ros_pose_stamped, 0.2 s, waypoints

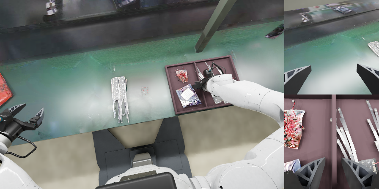R 390 -401 19, 37 -1 -93, 0 -100 1, 31. L 359 412 235, 74 -30 -60, -39 -92 -1, 90. Camera 145 -25 958, 25 -4 -97, -18 -98 0
right_pose: {position: {x: 0.3897, y: -0.4010, z: 0.0190}, orientation: {x: 0.982, y: 0.000, z: 0.191, w: 0.003}}
right_gripper: {position: 0.0306}
left_pose: {position: {x: 0.3587, y: 0.4123, z: 0.2352}, orientation: {x: 0.876, y: -0.179, z: 0.440, w: 0.082}}
left_gripper: {position: 0.0898}

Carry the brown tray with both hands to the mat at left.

right_pose: {position: {x: 0.3906, y: -0.3988, z: 0.0197}, orientation: {x: 0.981, y: 0.007, z: 0.192, w: -0.001}}
right_gripper: {position: 0.0317}
